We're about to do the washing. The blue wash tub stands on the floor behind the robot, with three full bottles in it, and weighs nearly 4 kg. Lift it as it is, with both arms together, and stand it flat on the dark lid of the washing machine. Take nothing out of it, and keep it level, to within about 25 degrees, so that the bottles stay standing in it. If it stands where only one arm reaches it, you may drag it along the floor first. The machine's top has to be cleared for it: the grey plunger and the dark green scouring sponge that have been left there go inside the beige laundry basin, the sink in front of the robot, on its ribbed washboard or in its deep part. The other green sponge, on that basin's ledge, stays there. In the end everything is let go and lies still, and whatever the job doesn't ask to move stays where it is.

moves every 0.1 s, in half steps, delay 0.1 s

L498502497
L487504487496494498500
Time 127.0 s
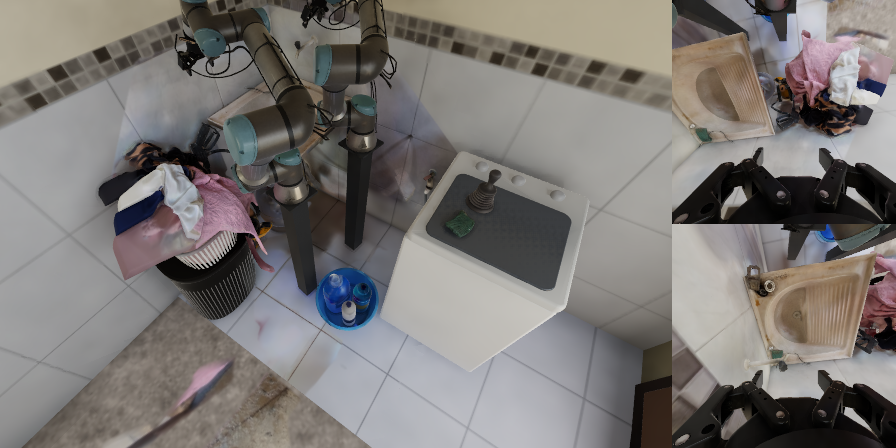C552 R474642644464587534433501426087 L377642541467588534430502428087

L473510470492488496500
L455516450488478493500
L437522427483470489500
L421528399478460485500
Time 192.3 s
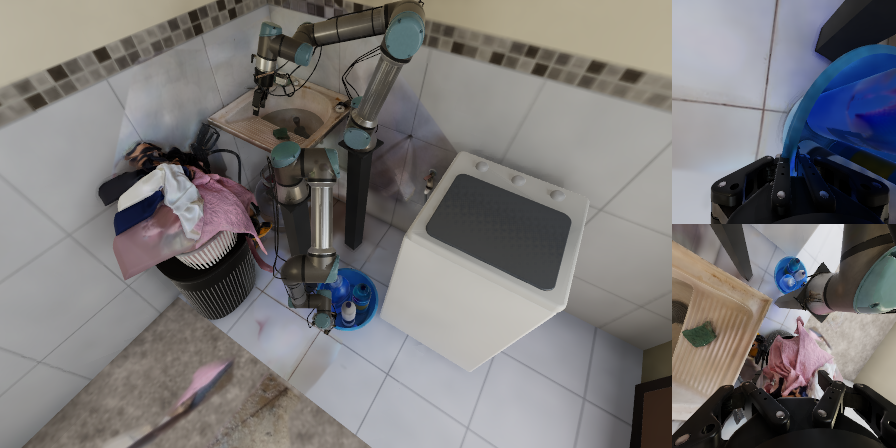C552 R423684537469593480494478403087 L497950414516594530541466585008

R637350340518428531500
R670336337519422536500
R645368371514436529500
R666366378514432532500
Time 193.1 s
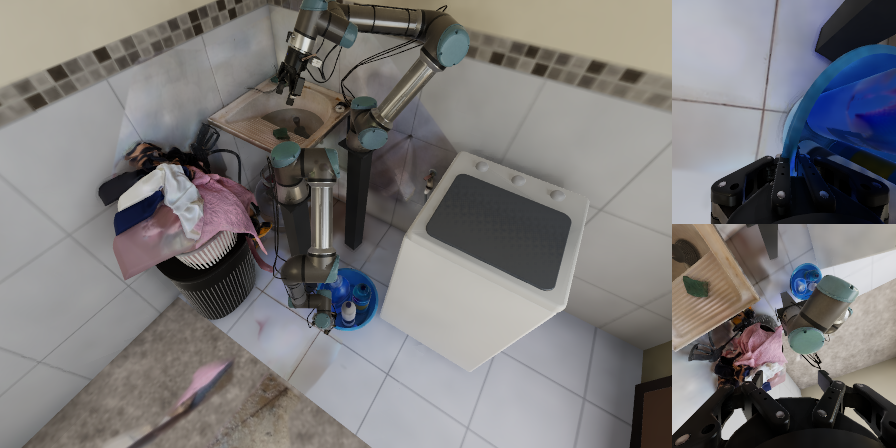C552 R458651505459587472551496414087 L497950414516594530541466585008

R558466479504482509500
R531482489502490506500
R516492495
R508496497
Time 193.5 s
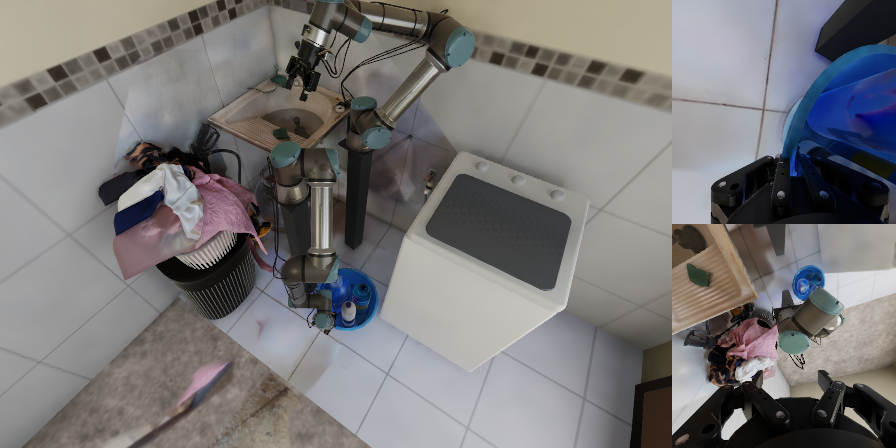C552 R466646502458585469560500420087 L497950414516594530541466585008

R504498499
hold
hold
hold
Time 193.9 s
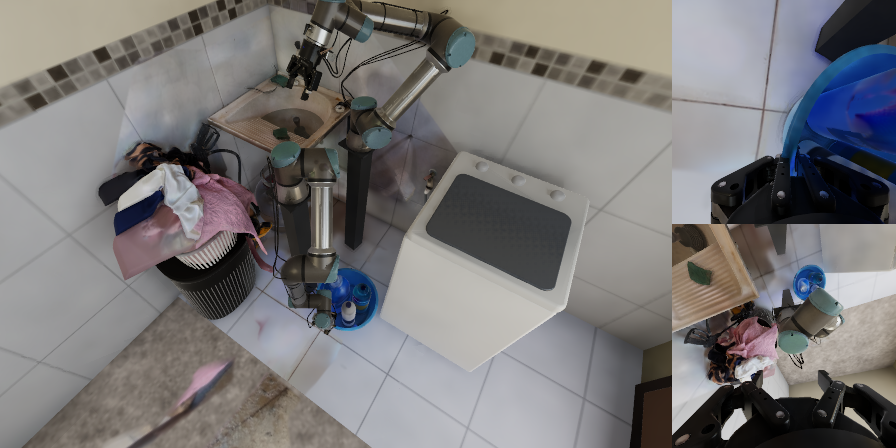C552 R467645501457585469560501420087 L497950414516594530541466585008

R501506494502498499500
R504518481504488499500
R510538457512476499500
R520562432519458500500
R534586403527440501500
R555612377533424502500
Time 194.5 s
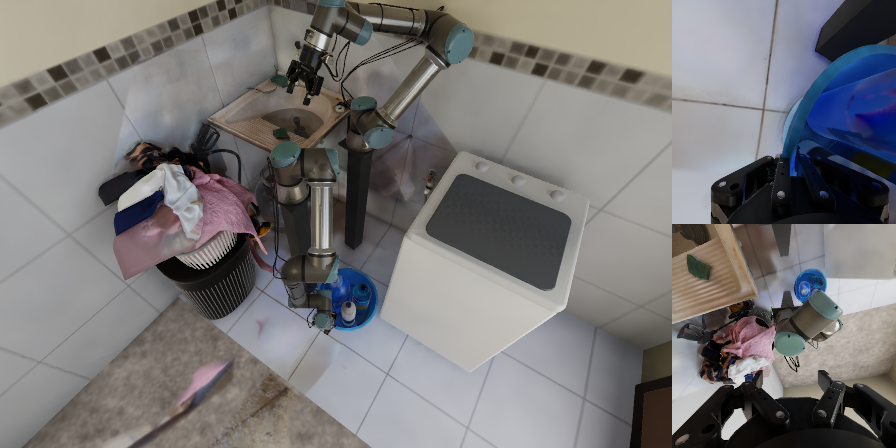C552 R468649497460586468568504426087 L497950414516594530541466585008

R584636356539408505500
R615658340543396507500
R599626374534416508500
R625640374535410510500
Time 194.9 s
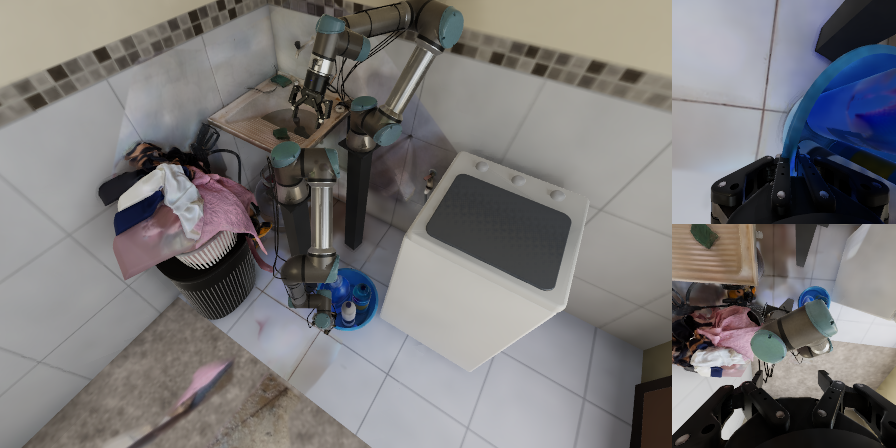C552 R477664481470590469589514456087 L497950414516594530541466585008

R654652377538402513500
R629622405529422512500
R659638407533410514500
R686650415535402517500
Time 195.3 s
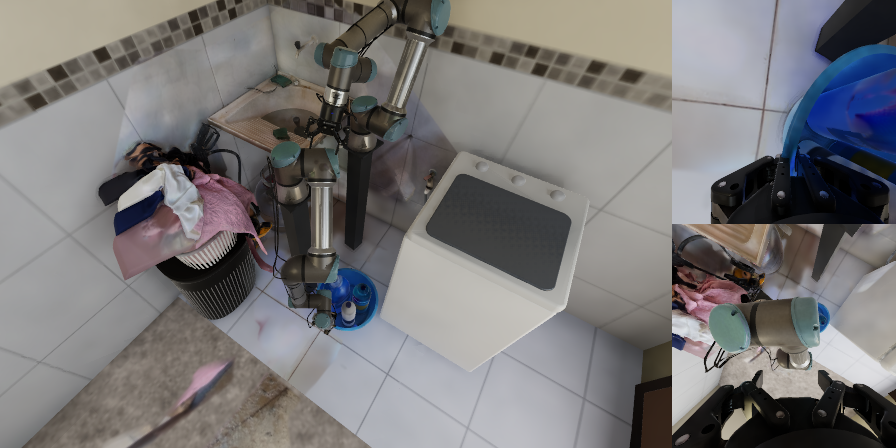C552 R493680466477593473597522494087 L497950414516594530541466585008

R653620437529422515500
R677634445531412518500
R691638462530410521500
R705646477532404522500
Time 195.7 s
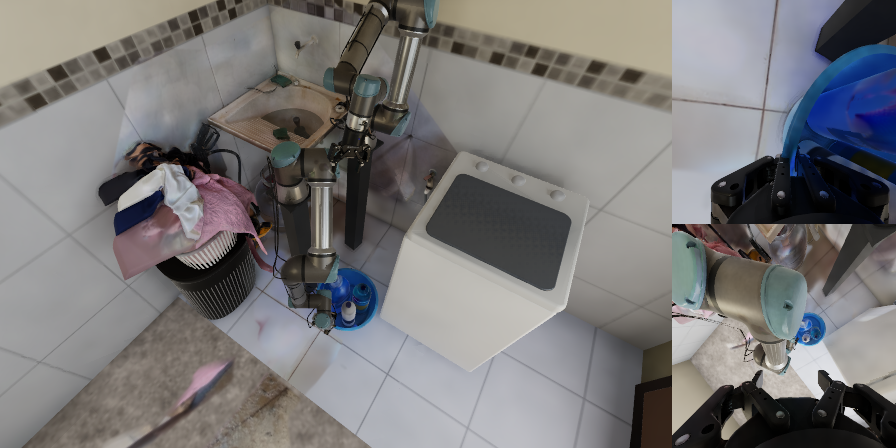C552 R513696458480595477591527532087 L497950414516594530541466585008

R707644490530404523500
R691630506526412521500
R659608515522426519500
R616578517516446513500
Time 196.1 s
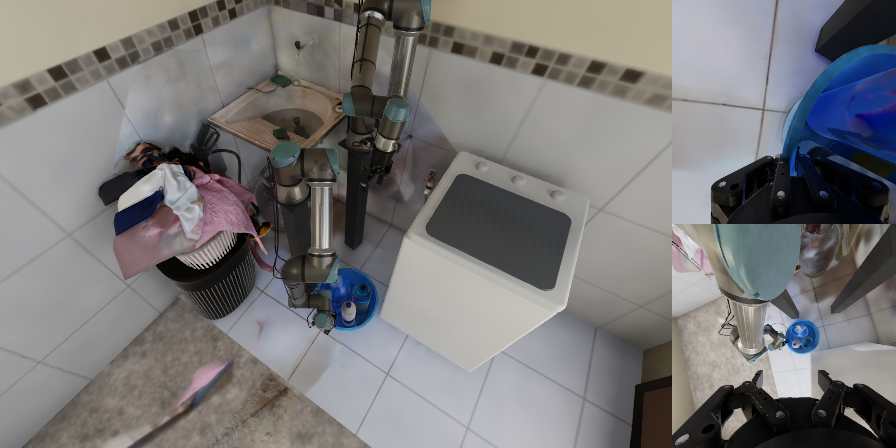C552 R537713455480596481568528567087 L497950414516594530541466585008

R575550513511464509500
R542530508506480506500
R521516503502490503500
R508508502
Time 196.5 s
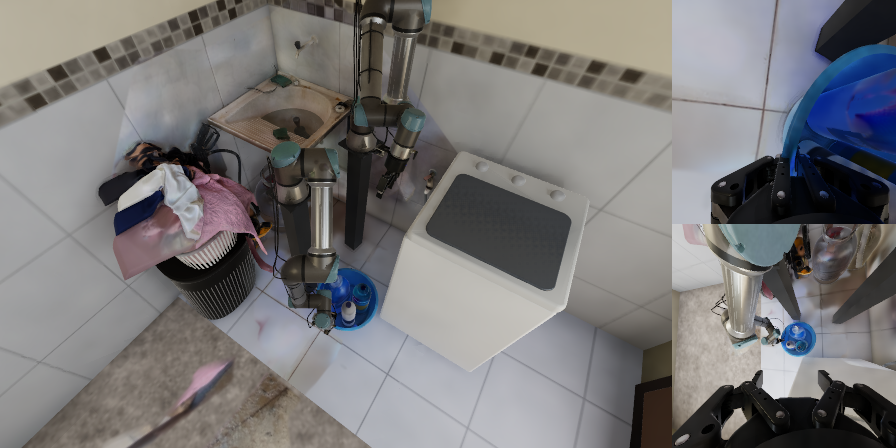C552 R547720457479596483554526580087 L497950414516594530541466585008

R504504499
hold
hold
hold
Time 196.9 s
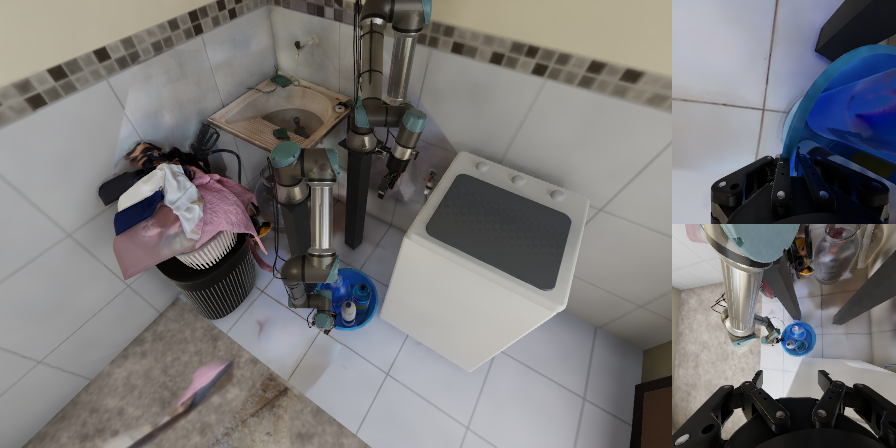C552 R549721457478596482552527581087 L497950414516594530541466585008

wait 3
R499504498
R499520496503498501500
R502546492506496501500
R507580488510492501500
R509616489514490500500
R513650491519488500500
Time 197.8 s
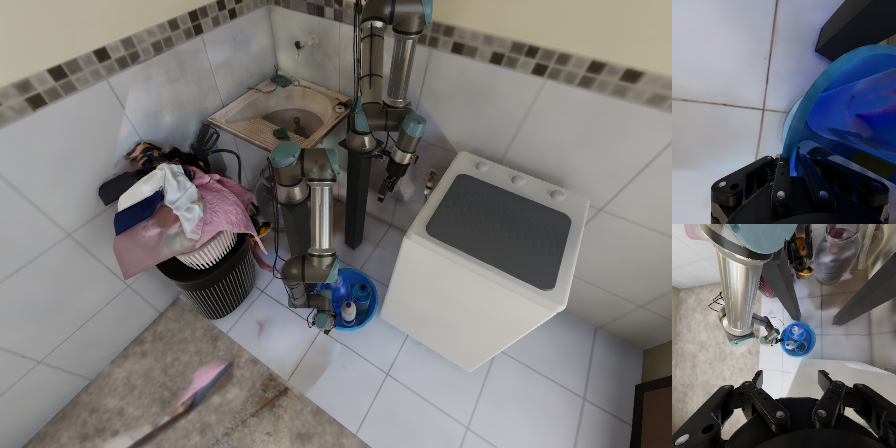C552 R549726456478596484551525582087 L497950414516594530541466585008

R516684499522486500500
R519712511524482501500
R522736529526480500500
R523756549529478500500
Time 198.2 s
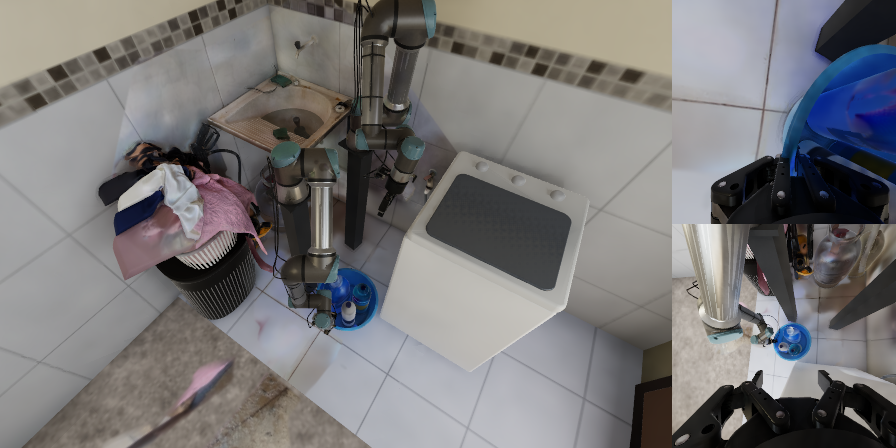C552 R551747455478597491547518587087 L497950414516594530541466585008

R519700547523484499500
R518708567525482498500
R518714589526482500500
R520734617529480497500
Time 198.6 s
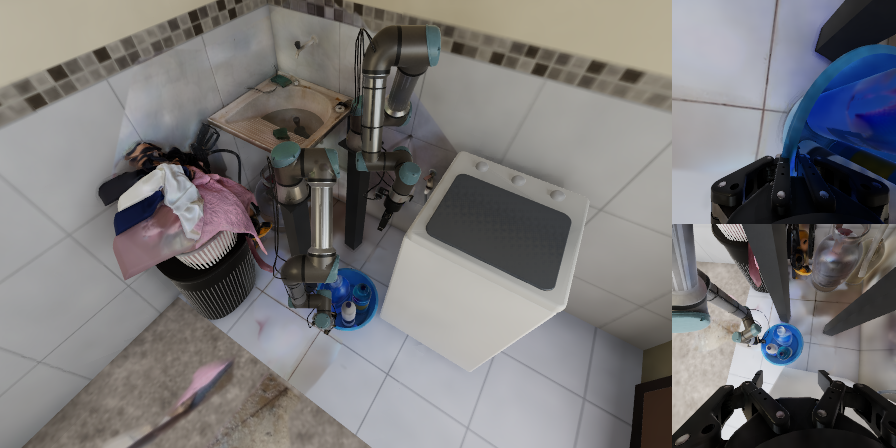C552 R553774461479598500540509591087 L497950414516594530541466585008

R516686600523484499500
R514690623525482498500
R513688643525482498500
R512694670528480498500
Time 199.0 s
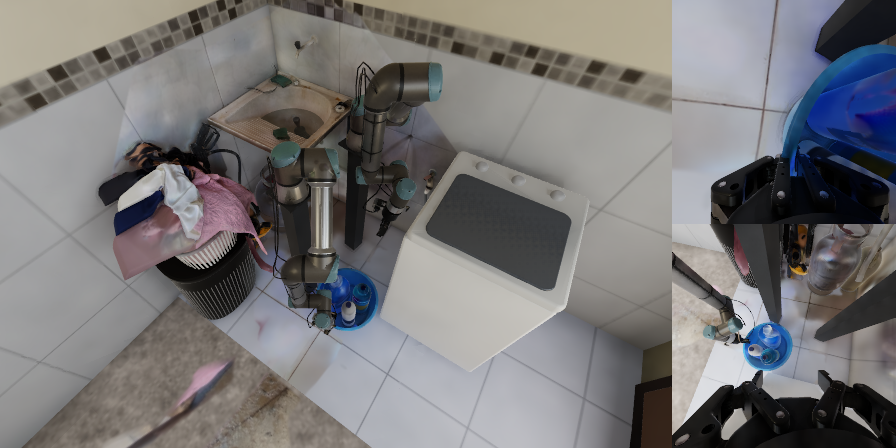C552 R555799473479597509533498594087 L497950414516594530541466585008

R509652640522484497500
R508646653523484499500
R504634663522484497500
R504630677525484498500
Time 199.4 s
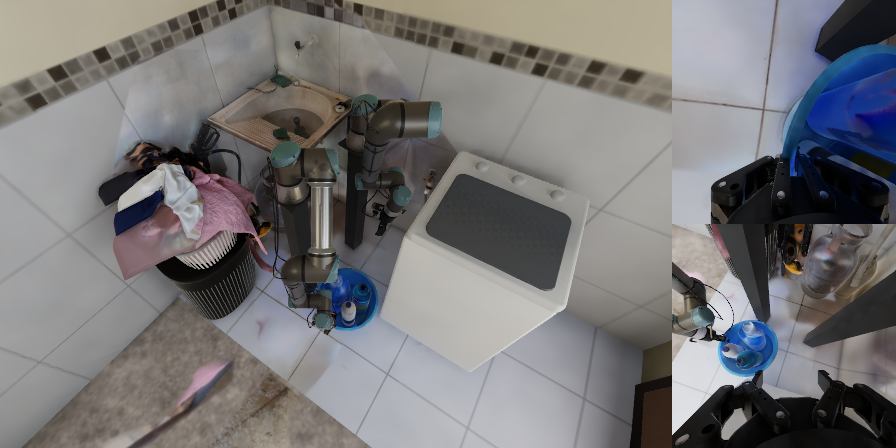C552 R556819491479596517526489596087 L497950414516594530541466585008

R501620684525484498500
R500604678522486497500
R498584660519486497500
R499564633515490497500
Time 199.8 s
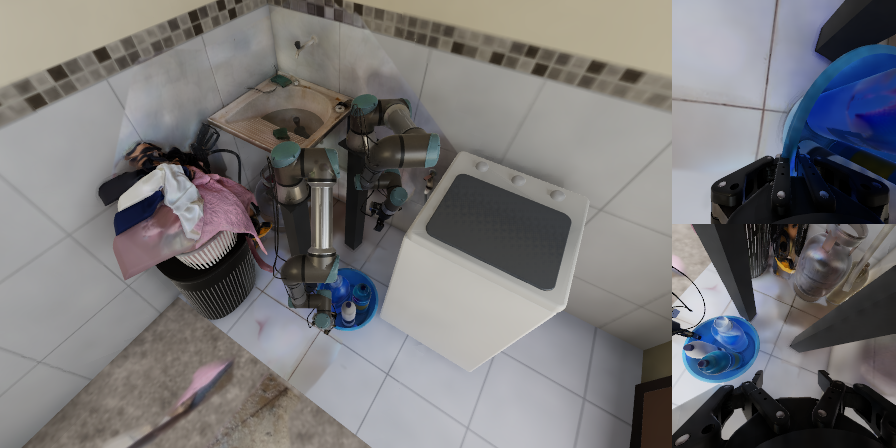C552 R556834512478594525520479596087 L497950414516594530541466585008

R498544599511492498500
R499528563509494499500
R501516538
R500508519
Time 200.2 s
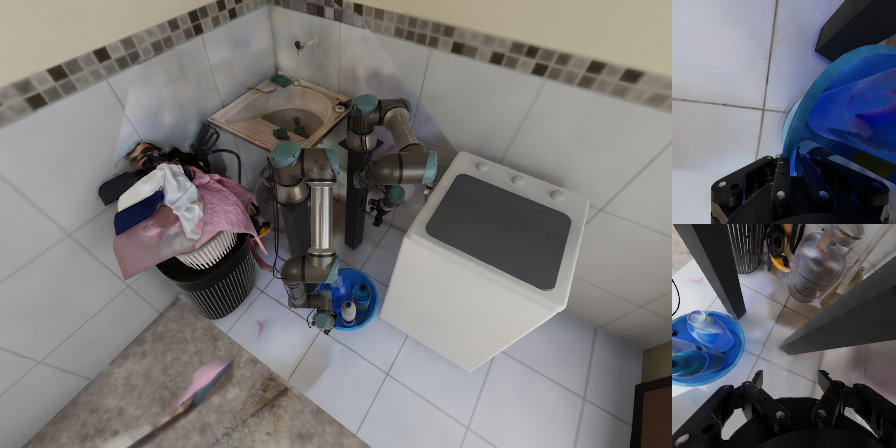C552 R556840525478593529516474595087 L497950414516594530541466585008

R501504509
R501502504
hold
hold
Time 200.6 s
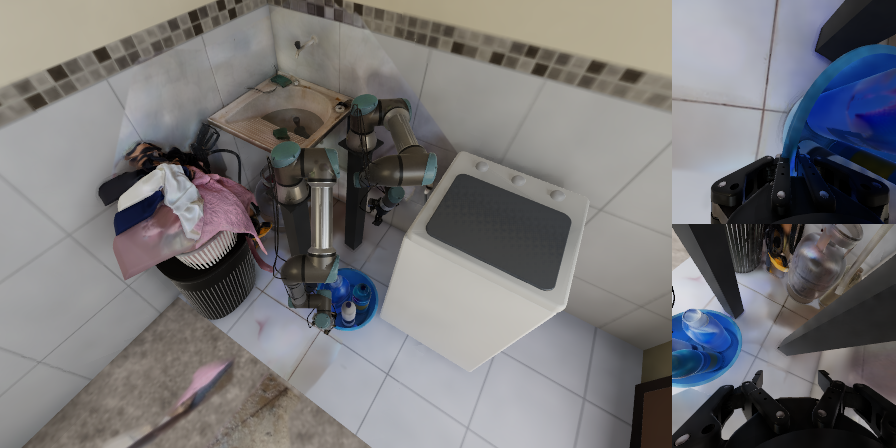C552 R556841527478593530515473595087 L497950414516594530541466585008

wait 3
R500508493497502499500
R501534476493504497500
R500574450489508495500
R496622421483514492500
R491668396476518489500
R483708377471522488500
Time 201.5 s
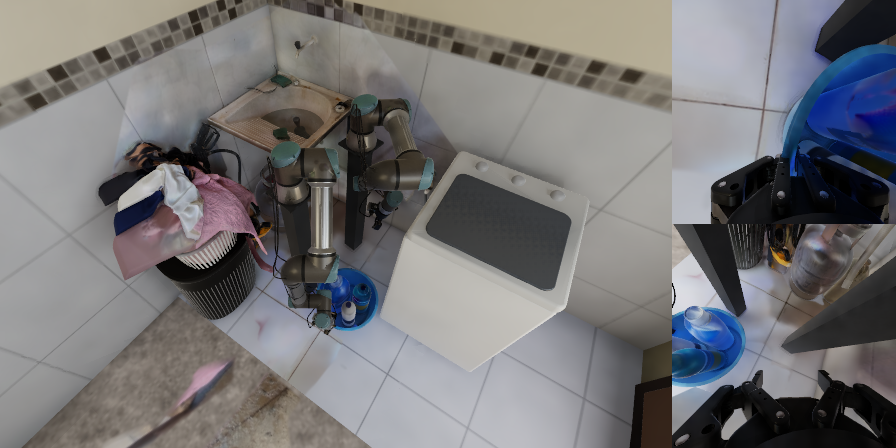C552 R556846523479594528517475595087 L497950414516594530541466585008

R474738366465524487500
R477690396472518490500
R469700398469520489500
R463706404467520490500
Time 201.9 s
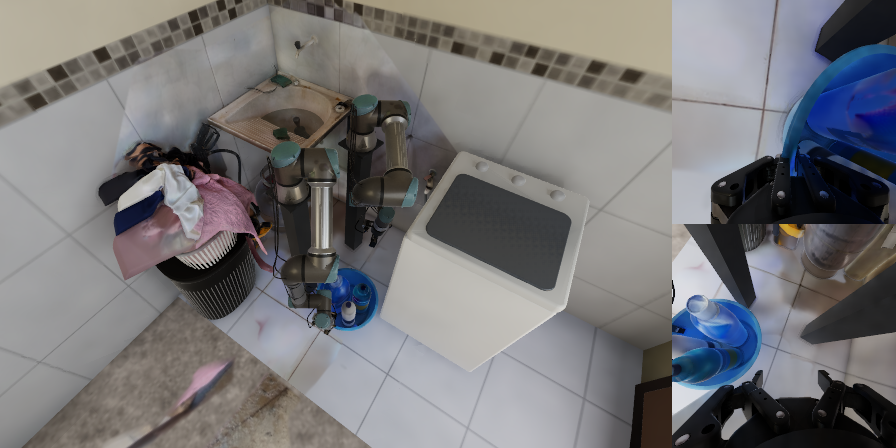C552 R554874507487598517525487596087 L497950414516594530541466585008

R454720406463522491500
R450726413460524490500
R447714427460524493500
R450692442461522495500
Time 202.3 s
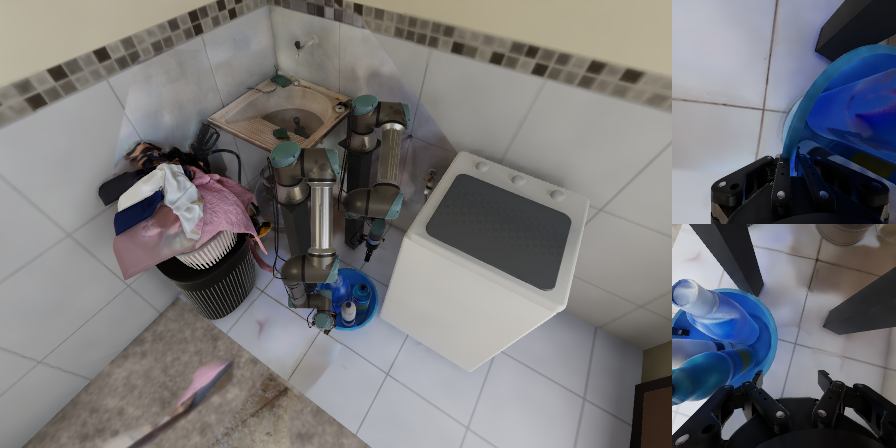C552 R549900496492600503533499594087 L497950414516594530541466585008

R455662458466518496500
R462626472472516497500
R472590483478512500500
R482556490486508500500
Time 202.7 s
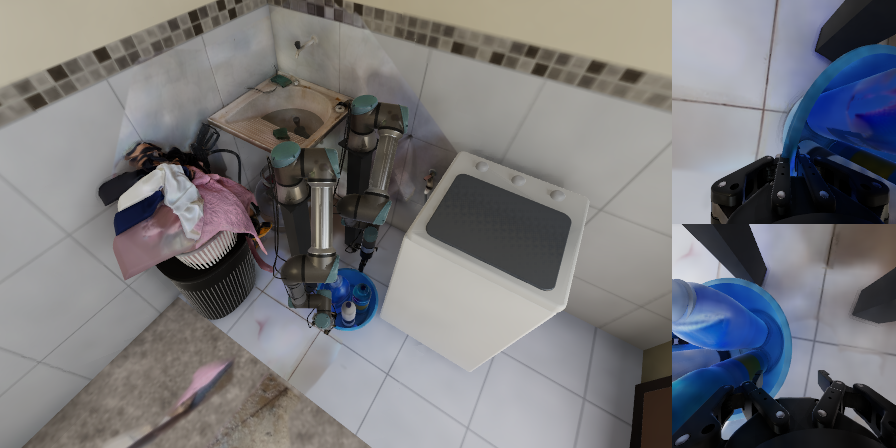C552 R544921490494599490541512591087 L497950414516594530541466585008

R489530495491504501500
R493514497
R496506498
R496502498
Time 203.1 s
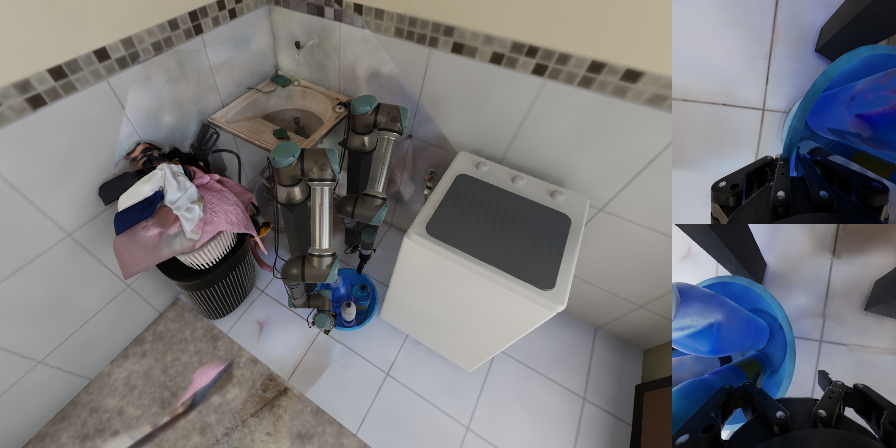C552 R542926490493599485543516589087 L497950414516594530541466585008

hold
hold
hold
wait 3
R502512499502500499460
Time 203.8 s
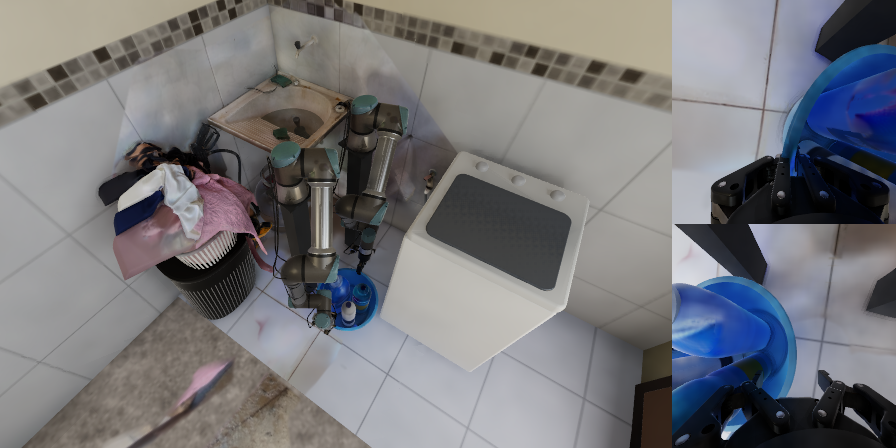C552 R541926489493599485543517589087 L497950414516594530541466585008

R501524497501500497460
R499536496501500497460
R497544495
R497546495500500500471
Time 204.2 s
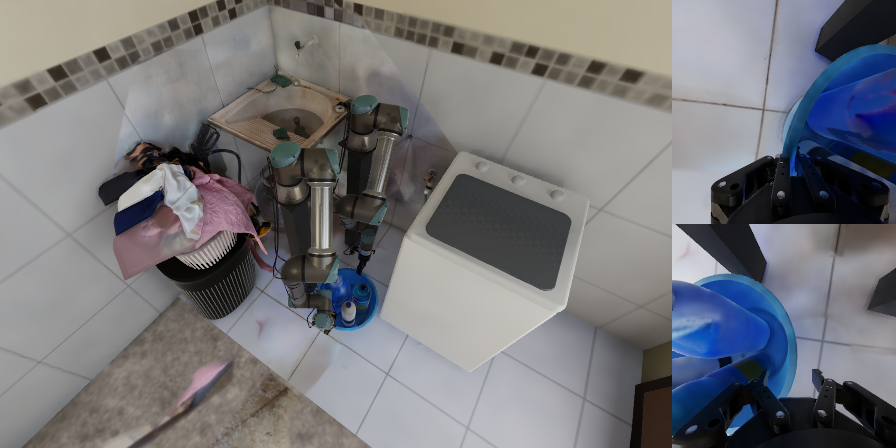C552 R541928489494599485543517589066 L497950414516594530541466585008

R497544495500500500485
R497542495
R498532497
R498530497
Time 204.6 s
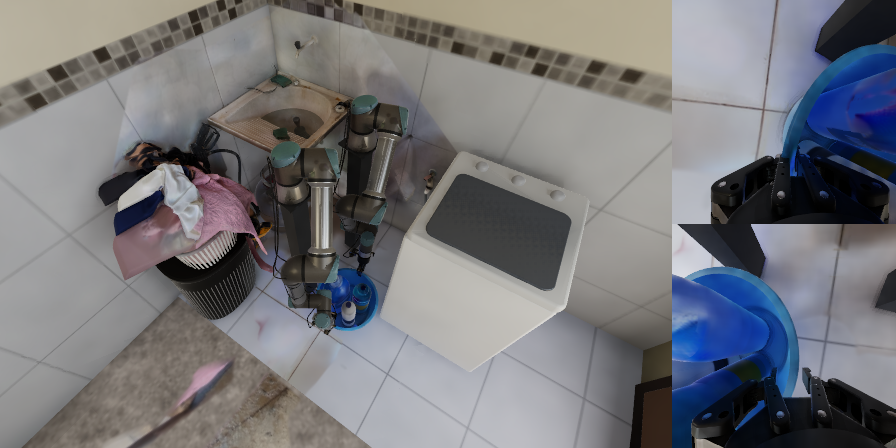C552 R541933488494599485543517589044 L497950414516594530541466585008

R499528498
R499528498
R499526498
R499526498
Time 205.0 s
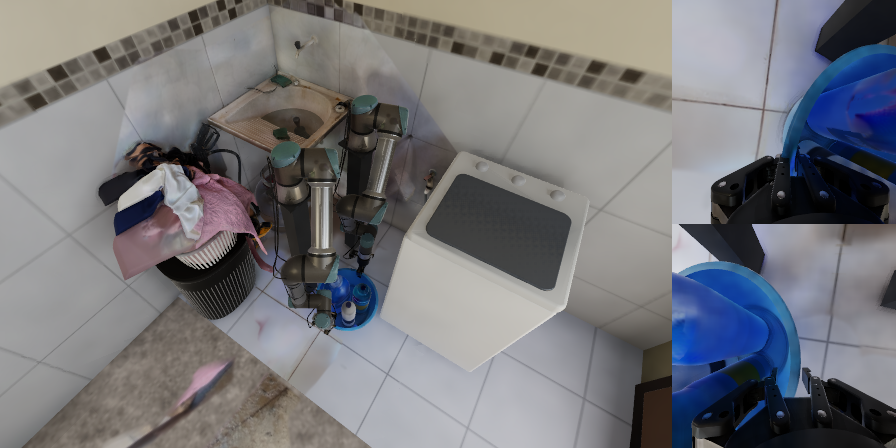C552 R541937488494599484543517589043 L497950414516594530541466585008

R499524498
R499522498
R499520498
R499518498
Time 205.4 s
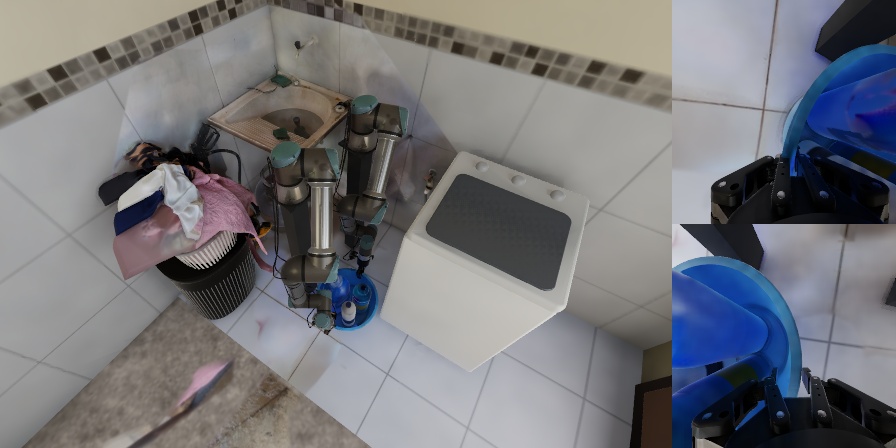C552 R541940487494599484543517589043 L497950414516594530541466585008

R497516499
R497514499
R497512499
R500512500
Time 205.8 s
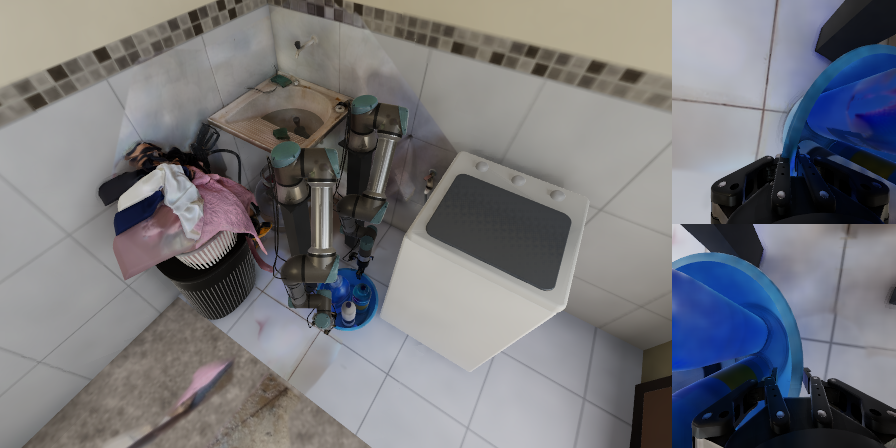C552 R540942487494599484543517589043 L497950414516594530541466585008

R500510500
R500510500
R500510500
R500510500
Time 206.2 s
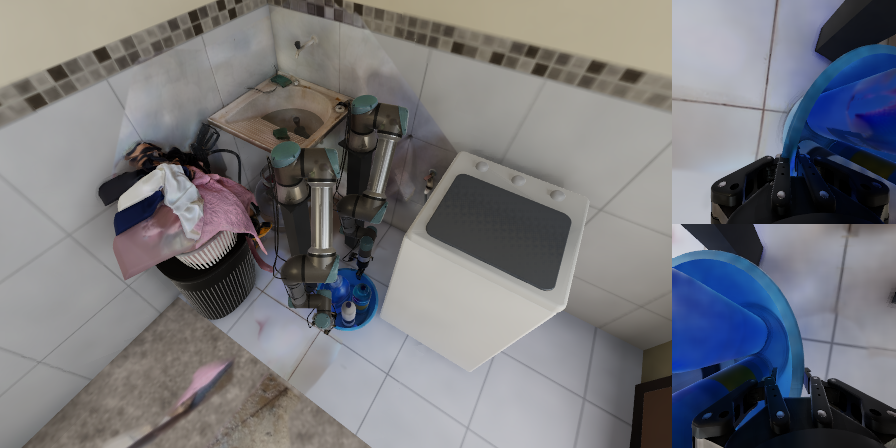C552 R540943487494599484543517589043 L497950414516594530541466585008

R500510500
R500510500
R500510500
R500510500
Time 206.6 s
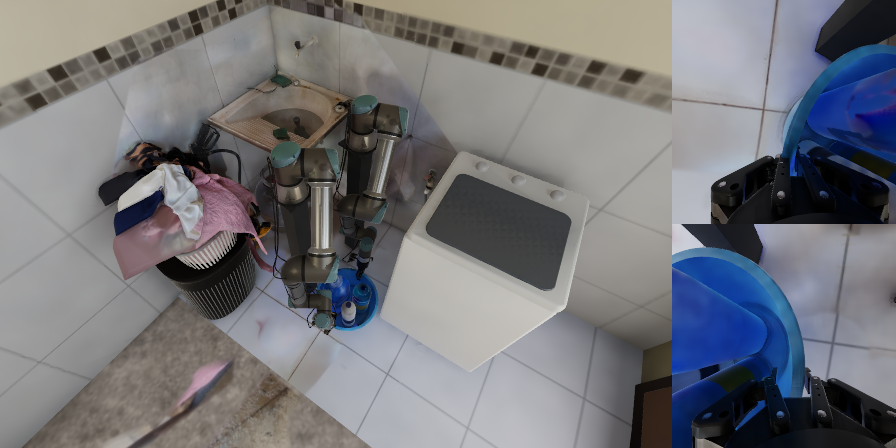C552 R540944487494599484543517589043 L497950414516594530541466585008

R500508500
R500508500
R500506500
R501504502
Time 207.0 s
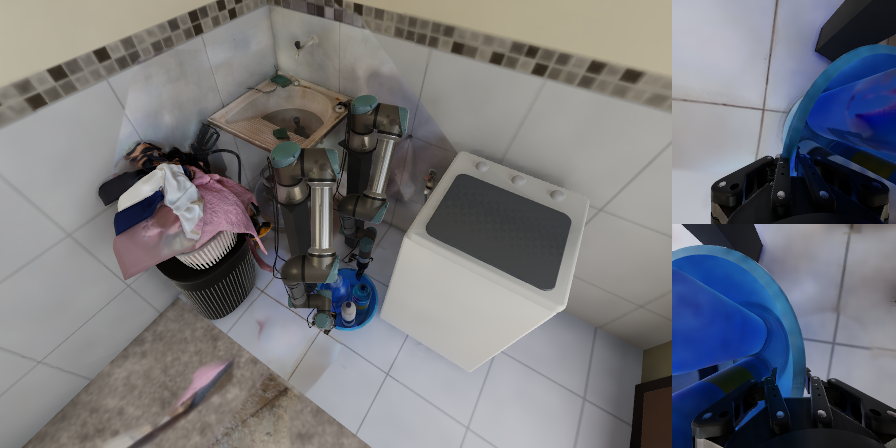C552 R540945486494599484543517589043 L497950414516594530541466585008

hold
hold
hold
R500502500500500500460
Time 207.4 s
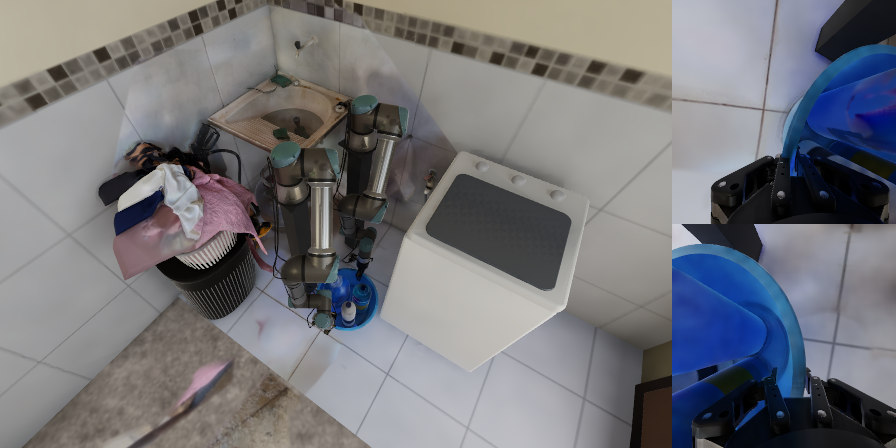C552 R540945486494599485543517589043 L497950414516594530541466585008

R500500500500500500460
R500500500500500500460
hold
R500500500500500500471
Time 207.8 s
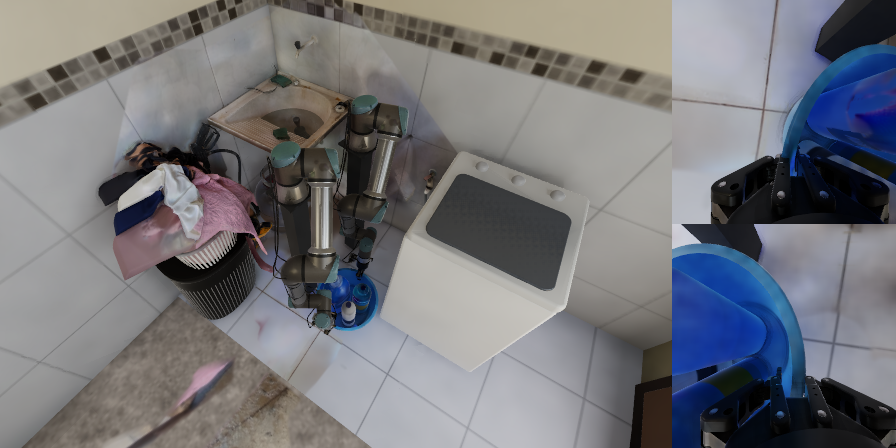C552 R540945487494599485543517589029 L497950414516594530541466585008

R500500500500500500485
R501500502500500500493
R501500502500500500493
R501500502500500500493
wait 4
L500498500
hold
hold
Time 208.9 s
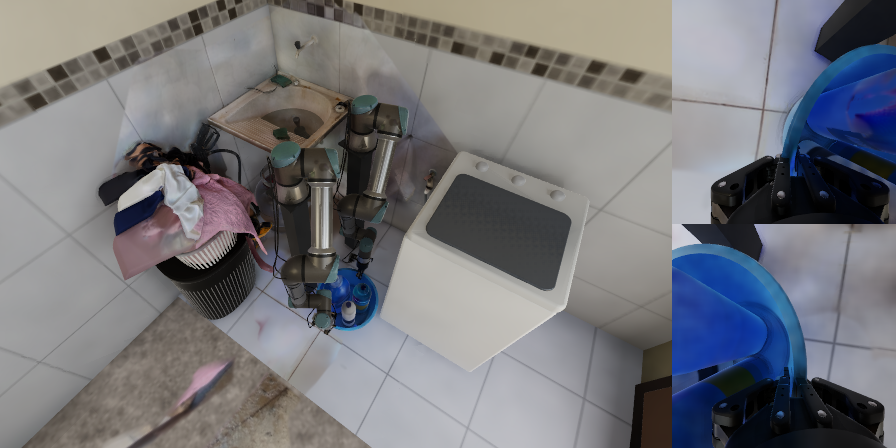C552 R540945486494599484543517589007 L497950414516594530541466585008

hold
hold
L499496498
R500498500 L499494498
R500496500 L499492498498502501492
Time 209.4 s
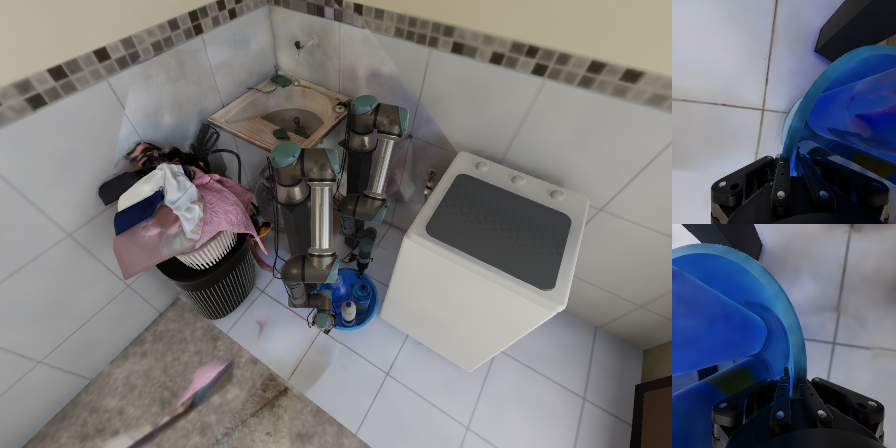C552 R540945486494599484543517589007 L497950414516594530541466585008

R501494497498502501493 L496490498
R499492496 L495488496
R500490493 L494484492497502502491
R499490491497504502493 L494482492
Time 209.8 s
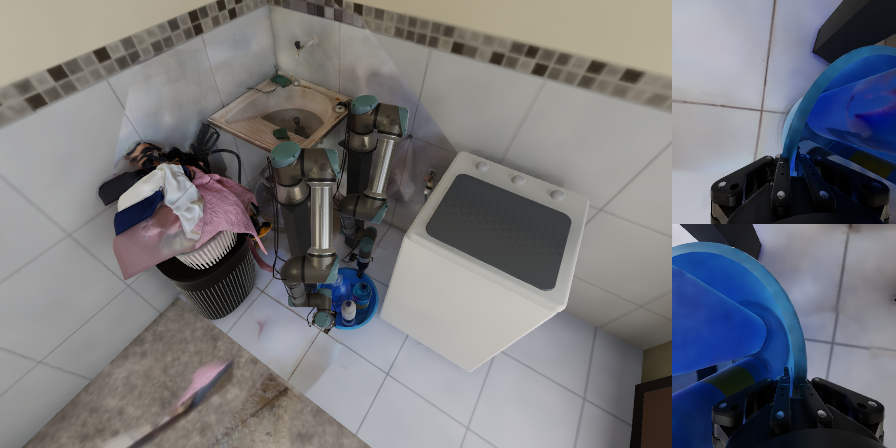C552 R540945487494599484543517589007 L496949415516594530542466584009

R499488491 L493480493497504502491
R499488491497504502493 L493478493495504503491
R499486491497504502493 L493476493495504503491
R501486490495504503493 L492474491495504503491
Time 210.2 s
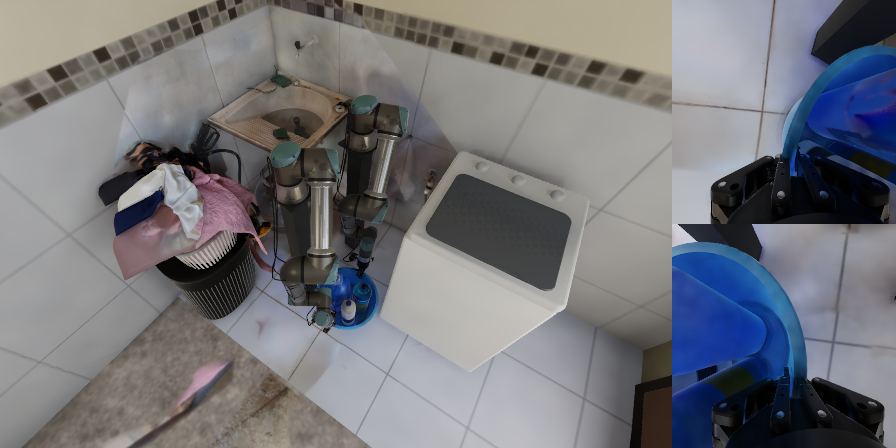C552 R541944486493598483544518588007 L496947415515595529543468584009

R499484488495504503493 L492472491495504503491
R499484488495504503493 L490470492495504503491
R499482488495504503493 L490468492495504503491
R499480488495504503493 L488466493495504503491
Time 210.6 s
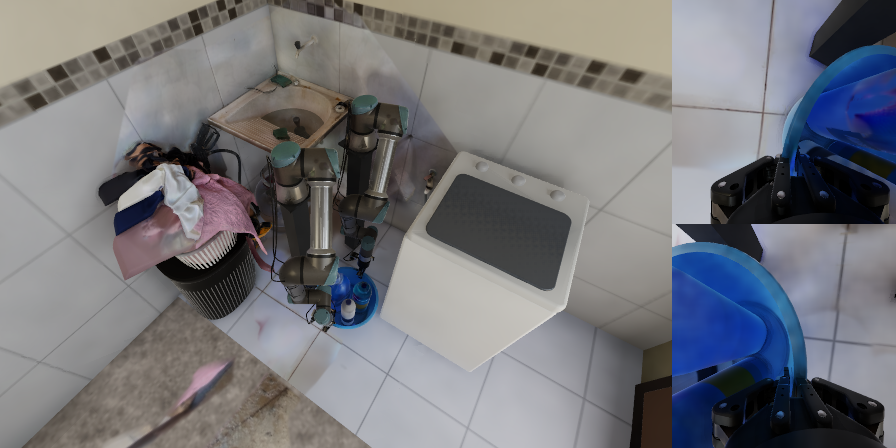C552 R541942486491598482545520587007 L495944415514595527545470584009

R501474487497506502493 L488464493497506502491
R501470487497506502493 L487462494497506502491
R502462484498508501493 L487460494498508501491
R502458484498508501493 L487456494497508499491
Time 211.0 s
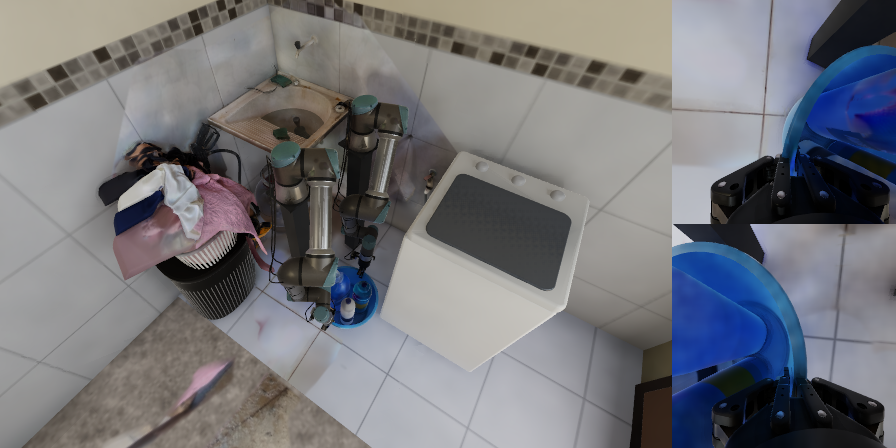C552 R541939485490598481547522586007 L494939415514596526547471584009

R503454483500508500493 L485454496497508499491
R503452483500508500493 L485452496497508499491
R503452483500508500493 L487452494497508499491
R503450483500508500493 L485452496498508501491
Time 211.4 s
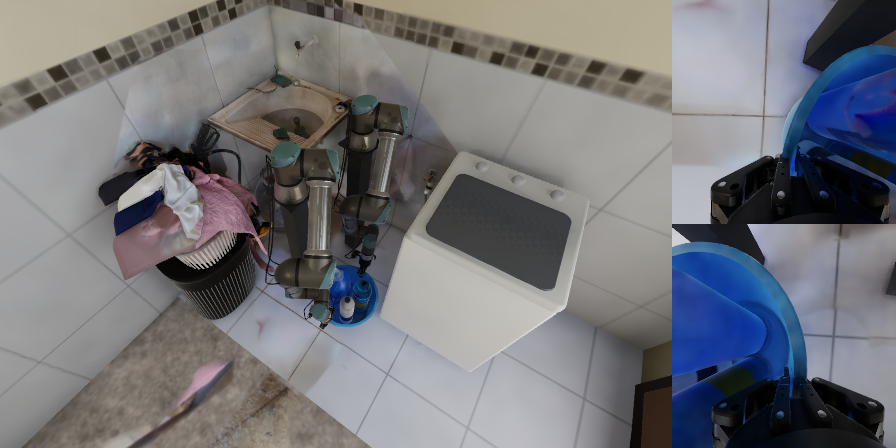C552 R541935484489598481549522584007 L492935415514596525549471582009

R503450483498508501493 L485452496498508501491
R502452484498508501493 L487454494500508500491
R502452484498508501493 L487454494500508500491
R502452484500508500493 L487454494500508500491
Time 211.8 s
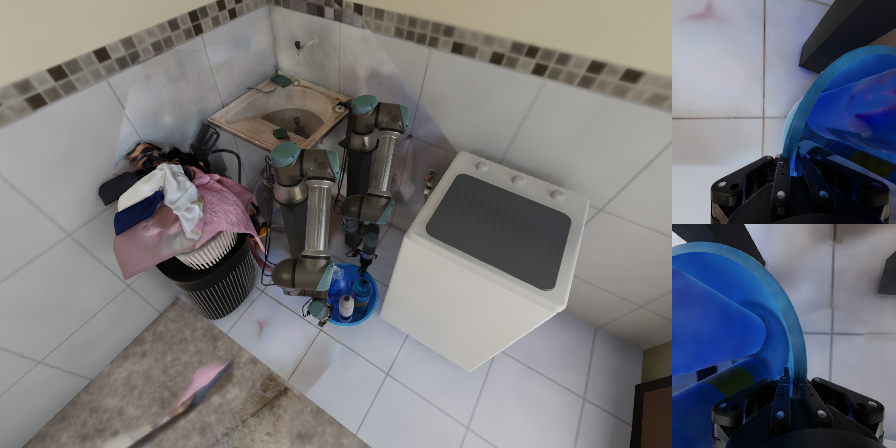C552 R542929482488598481552522582007 L491929415515596524552471581009

R502452484500508500493 L487452494498508501491
R503450483500508500493 L487452494497508499491
R503450483500506500493 L487452494497508499491
R503450483500506500493 L487452494497508499491
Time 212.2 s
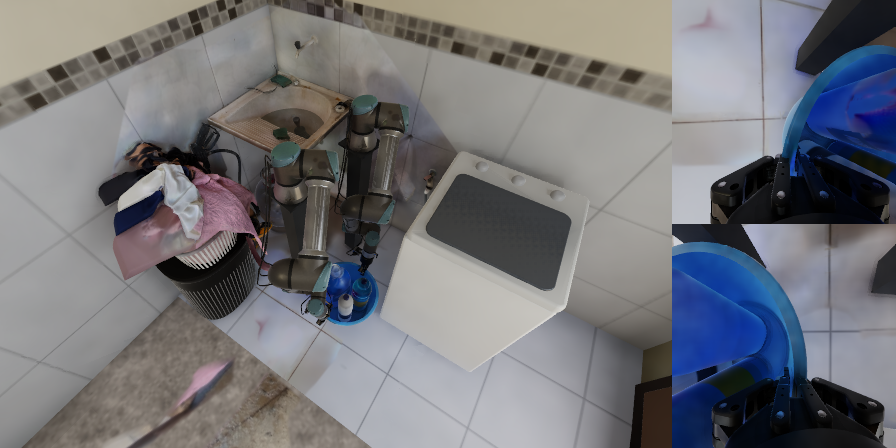C552 R543923481488598482555522581007 L489923415516596524554471579009

R503450483498506501493 L487452494497508499491
R503452486498506501493 L487454494500506500491
R503452486498508501493 L488454496500506500491
R502452484500508500493 L488454496500506500491
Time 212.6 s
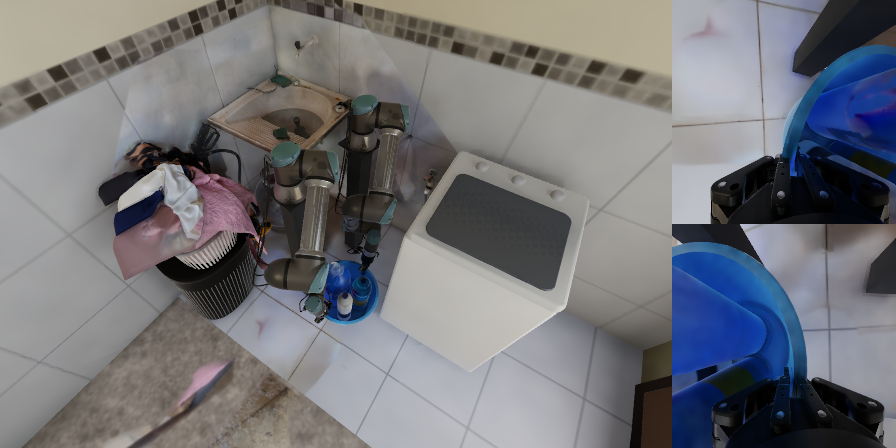C552 R543917479487598482557522579007 L488917416517596523557471577009

R503452486500508500493 L489452495498506501491
R503450483500506500493 L488452493498506501491
R503450483500506500493 L489452495498506501491
R503450483500506500493 L487452494498508501491
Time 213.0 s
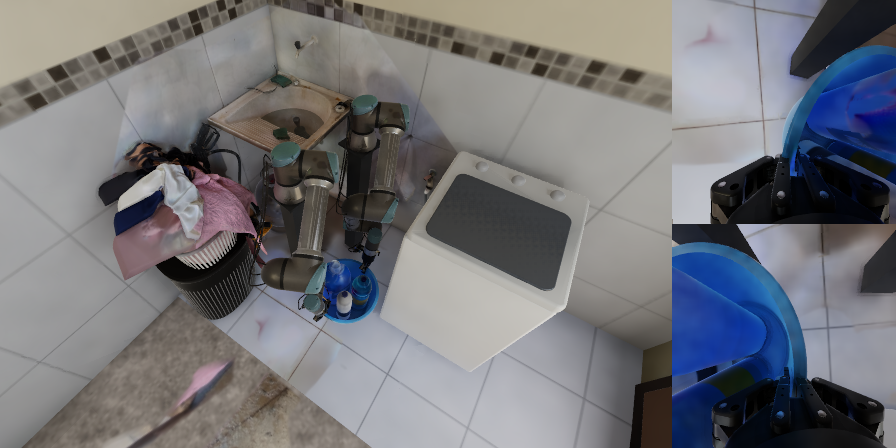C552 R544912478487598483559522578007 L487912416517596523558471576009

R503450483500506500493 L487452494498508501491
R502452484497506499493 L488454496497506499491
R502452484497506499493 L489454495497506499491
R502452484497506499493 L489452495497506499491
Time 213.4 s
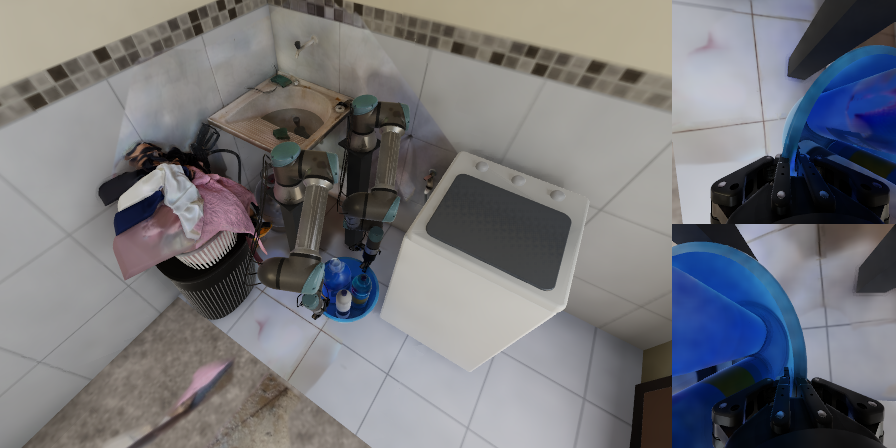C552 R544906477486598483561522576007 L485906416518596522561472574009

R502450484500506500493 L491452494
R503450483500506500493 L491452494500506500491
R503448483500506500493 L491452494500506500491
R504450485500506500493 L491452494500506500491
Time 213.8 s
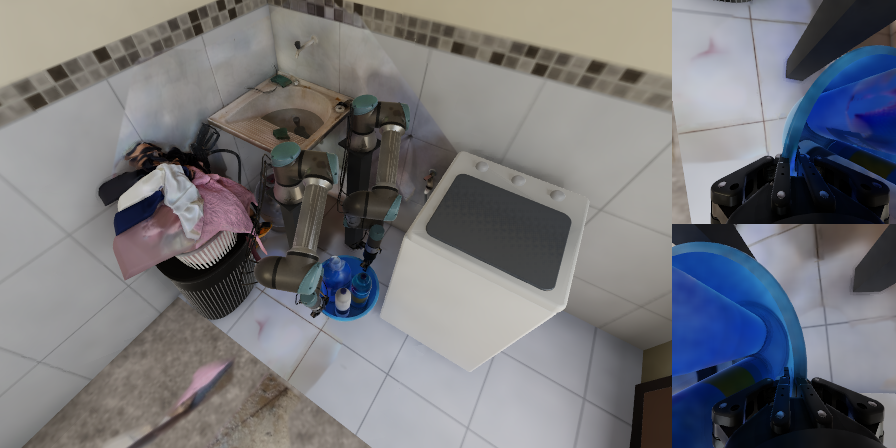C552 R544901475486598483563522575007 L484900416518596522562472573009

R503450486500506500493 L489450495500506500491
R503452486 L489454495498506501491
R503452486500506500493 L491454494
R503452486 L491454494498506501491
